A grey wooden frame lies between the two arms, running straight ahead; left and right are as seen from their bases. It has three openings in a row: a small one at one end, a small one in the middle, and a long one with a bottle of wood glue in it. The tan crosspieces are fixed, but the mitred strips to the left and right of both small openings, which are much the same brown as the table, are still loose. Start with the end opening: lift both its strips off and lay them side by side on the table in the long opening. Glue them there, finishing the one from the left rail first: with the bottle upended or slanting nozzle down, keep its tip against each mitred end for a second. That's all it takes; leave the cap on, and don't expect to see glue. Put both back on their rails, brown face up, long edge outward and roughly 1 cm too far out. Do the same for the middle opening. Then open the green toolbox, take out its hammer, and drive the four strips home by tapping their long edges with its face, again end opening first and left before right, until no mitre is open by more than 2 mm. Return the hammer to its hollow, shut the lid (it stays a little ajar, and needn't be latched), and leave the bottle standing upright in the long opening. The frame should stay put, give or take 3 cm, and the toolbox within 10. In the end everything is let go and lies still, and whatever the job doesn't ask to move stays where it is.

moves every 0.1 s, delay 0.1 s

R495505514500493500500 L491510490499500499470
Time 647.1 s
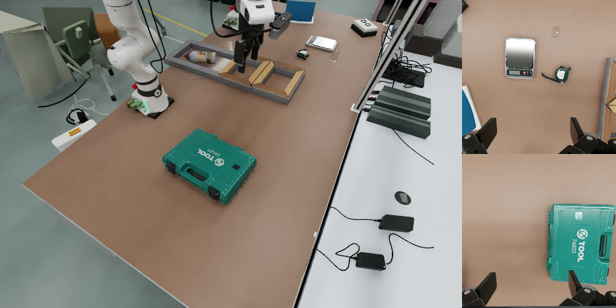C554 R511609417497600497449496414090e410553479 L640587645495600498456496410090e542543697

R491510528500485500500 L483521481499500497470
R484516546500478499500 L470534468498501495472
R480518552500473499500 L465539465498501494482
R478521555501472500500 L464542463498500494492
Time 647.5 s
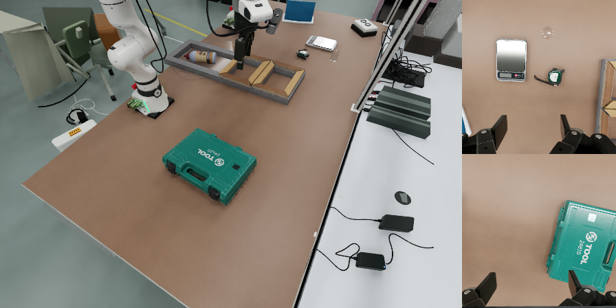C554 R505615434497600497479497402090e401551486 L630599633500600496455497411060e535541698

R480521555501472499500 L465543463498500494500
R481521554501472499500 L466542463497500493500
R480521555501472499500 L465541464497501493500
R480521555501472499500 L465541464498501494500
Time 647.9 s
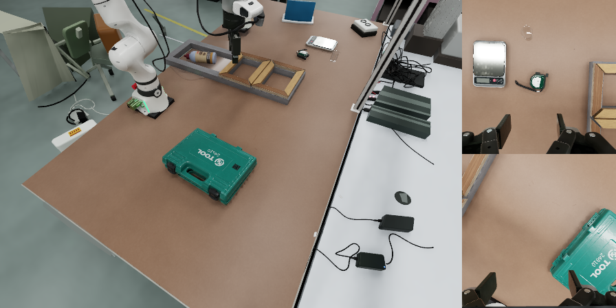C554 R497623457498600498522498402090e387549495 L615616617509599492453497412060e527540699

R481521555501471499500 L466541463498500494500
R480521555501471499500 L467541462498500494500
R480521555501472499500 L467541462498500494500
R481521554501472499500 L468543462498501494500
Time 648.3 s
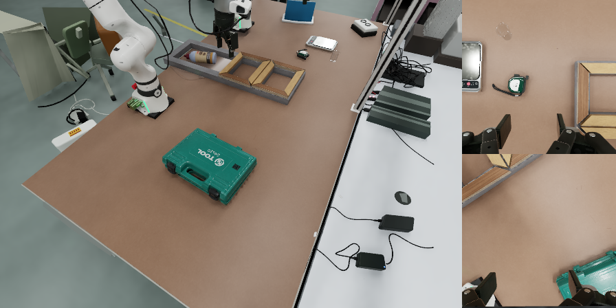C554 R489632481499600499561499421090e375551499 L600634601516598490453499412060e526541696

R481521555501472499500 L469544462497501494500
R481521556501472499500 L472548465497501495500
R480522555501472499500 L475550467498501495500
R480524554501472500500 L480555470499501496500
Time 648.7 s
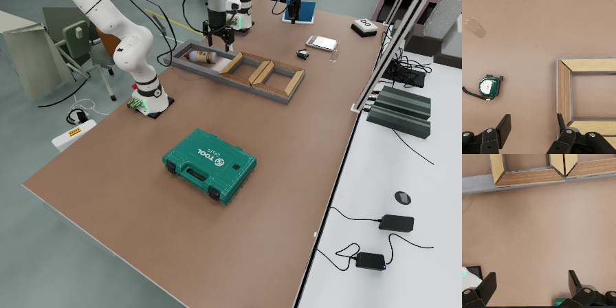C554 R481641504500600499589500454090e367552499 L587653586523596486451499413060e532544688

R481525555501471500500 L483558472499501496500
R482526556500472499500 L489560476499501497500
R482527556500472499500 L493560478499502498500
R481529556501472500500 L497548484
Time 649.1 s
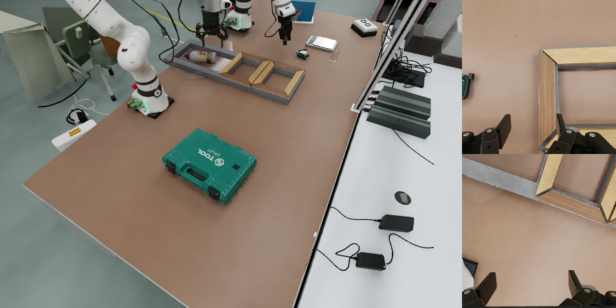C554 R472651528501600499600499496090e365553497 L580679577526596485449500414060e544551675

R482530556501472501500 L499536489
R483530555501472500500 L501514495
R482529557501472500500 L500503497
R482529557501472500500 L501497499
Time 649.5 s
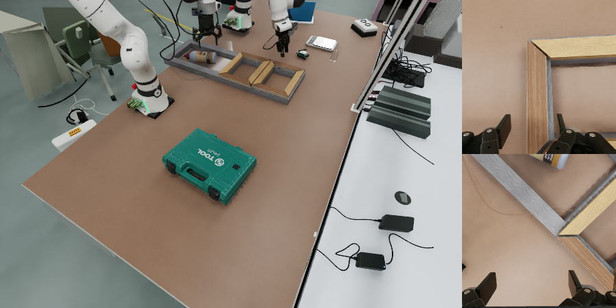C554 R464664551500600500592500539090e373551497 L580688574526595485448500414060e549557668

R482530556500472500500
R484529556500471500500
R484529556500471500500
R484529557500472500500
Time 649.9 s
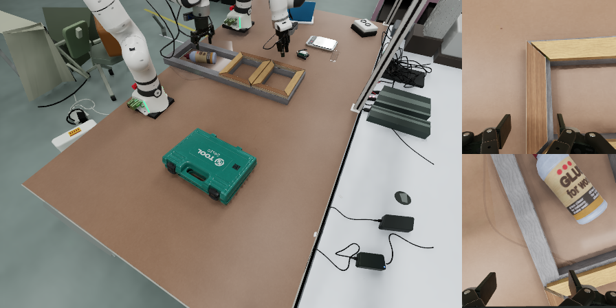C554 R456676575500600500567500574090e388550503 L580688574526595484448500414060e549557668

R483530556500472500500
R483529556500472500500
R485528555500473500500
R489522545500478499500
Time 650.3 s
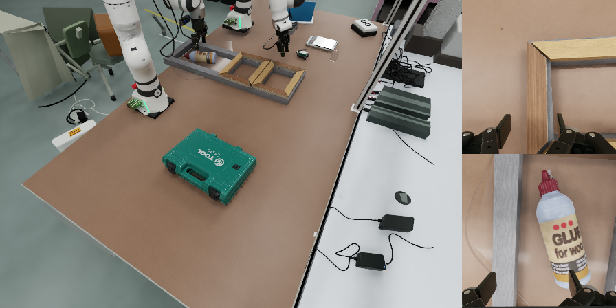C554 R448688599499600500530500595090e406553513 L580688574526595485448500414060e548557668

R492517534500484499500
R497506515500493499500
R499501504
R503499498
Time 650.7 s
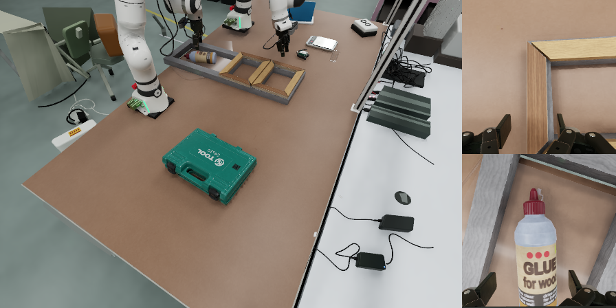C554 R446693607500600500517500599090e416558519 L580688574526595485448500414060e548557668

hold
hold
hold
R499515499 L506512497
R498531499 L512524494
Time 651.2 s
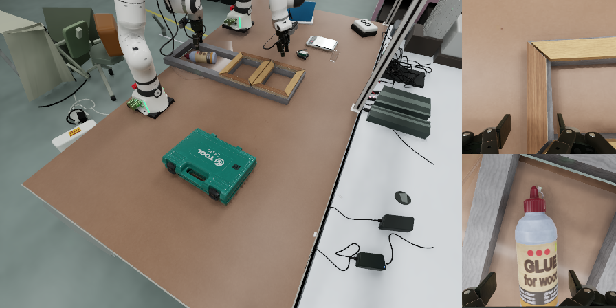C554 R446694607500600500517500599090e418559520 L581688574526595485449501414060e550559667

R499542501 L515533490
R501540502 L514533489499499500500
R503532502 L510523492
R501530502 L505516494
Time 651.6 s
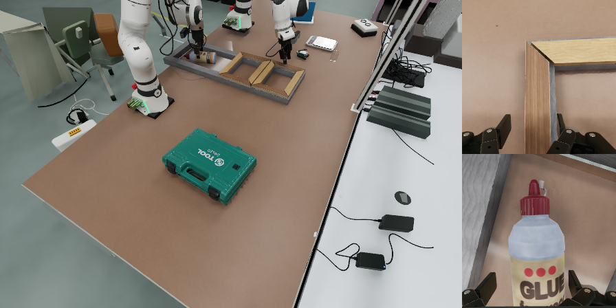C554 R445712606499600500517500599090e426565526 L586702572526595485449501414060e554565661

R501527502 L502514497
R502523502 L503515497
R502511503501500500460 L502511497499500500460
R501503502500500500460 L501505497499500500460
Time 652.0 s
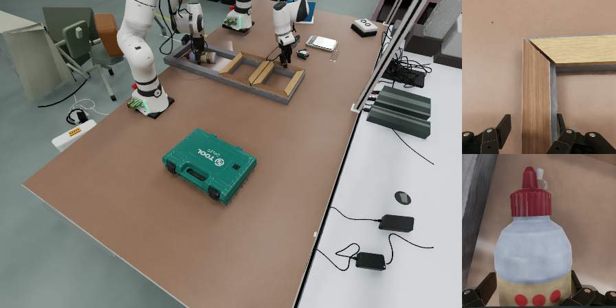C554 R445718607500600500517500599088e429569529 L587706571526595485449500414058e555568659

R500502500500500500460 L500500498499500500460
R500503498499500500460 L500500499500500500460
R499504497500501500460 L500500499500500500461
R499504497500501500460 L500501500500500500463
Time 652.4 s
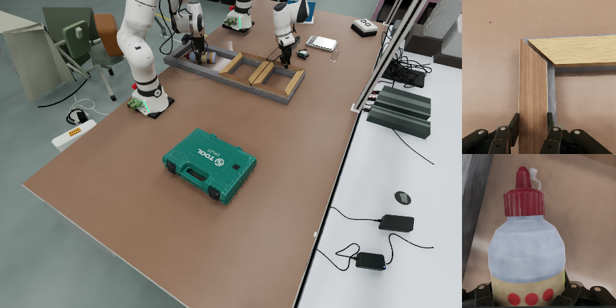C554 R446718607500600501517499599070e429569529 L587706571526595485449500414037e555569659

R499505497500500500460 L500501499500500500463
R499504498499500500460 L500501499500500500463
R499505498
R499505498
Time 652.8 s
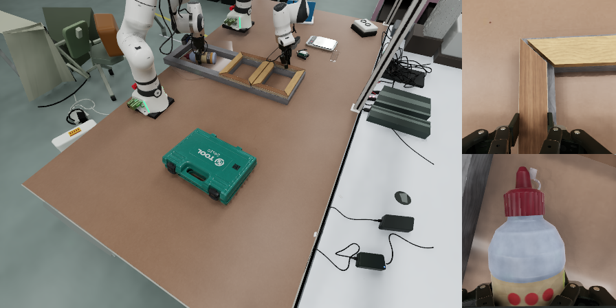C554 R446718607500600501517499599069e429569529 L587706571526595485449500414037e556569659

R499505498
R499505498
R499505498
R499505498
R499505498
R499505498
R499505498
R499505498
R499505498
R499505498
R499496498 L500484500
R499487498 L499467501
R499467497 L481455509
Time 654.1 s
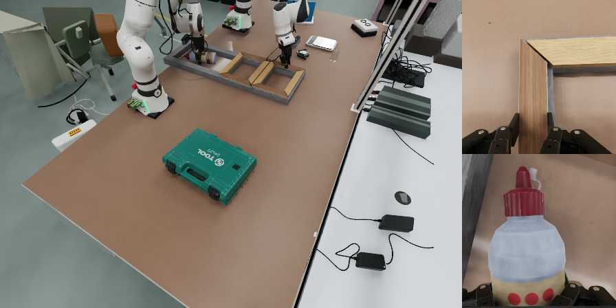C554 R445717607500600500517500599069e427567528 L587701570526595484449499414037e553566661

R501451498 L460458518
R494443486496503491490 L439480524
R487445476493507484490 L438493526
R478450467491508478490 L437500526
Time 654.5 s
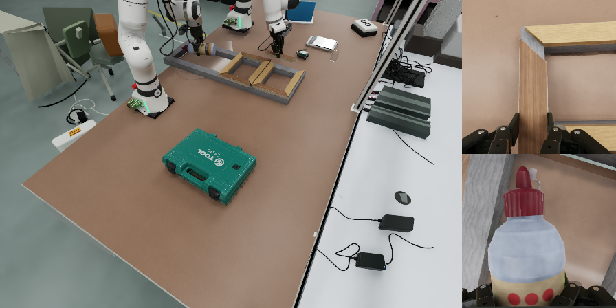C554 R443696602511599494522503597069e413558519 L566691578526595485449500414037e544555668

R478454464491509477490 L438498524
R477468459490509476490 L439495524
R473477459490509476490 L438497525
R469482457490509476490 L439497525500499499490
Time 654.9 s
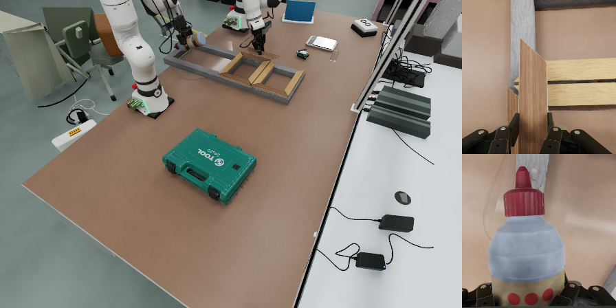C554 R432682585541588477536508593069e391551510 L538691587525595485449500414037e533550672

R470480457491509476490 L439497525
R470479457491509476490 L439497525
R469481458490509476490 L438497525
R469482459490509477490 L439497524
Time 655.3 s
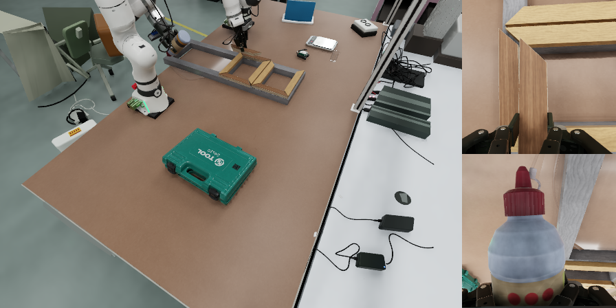C554 R418675565563566459551505586068e384551510 L512691597526595485449500414037e525547676

R469483461490509478490 L439497524
R476485470493507483490 L440497524
R481488478494505487490 L439497524
R492492491498502493490 L439498523
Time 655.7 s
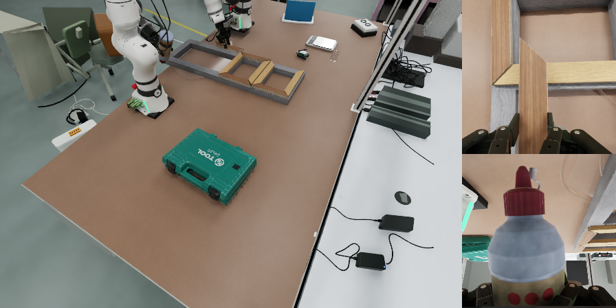C554 R407670551572542445560501580068e388553518 L482690608526595484449500414037e517547676

R497495498499501497490 L438499523500498500490
R501497503 L439501522
R502496501 L439502522
R501496501 L456525516
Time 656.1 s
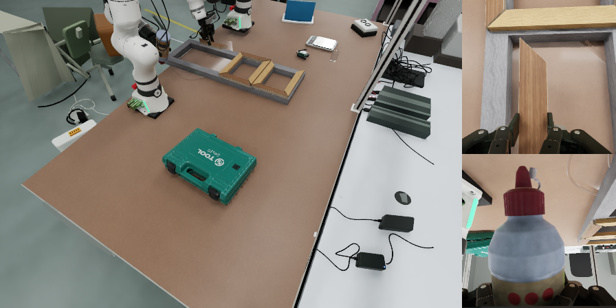C554 R407670551572541444561500579068e390553520 L458690617526595485451499413037e512551670

R501496501 L473548509
R500497501 L493556501
L498544497
L502523496
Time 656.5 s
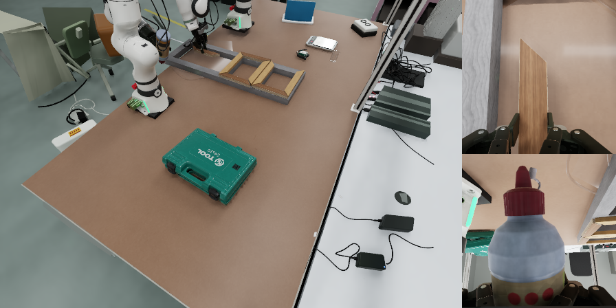C554 R407669551572541444561500579068e389553519 L452710619526596486451500413037e507562657

L500517500
L500512500
L501508498
L501501499500500499524
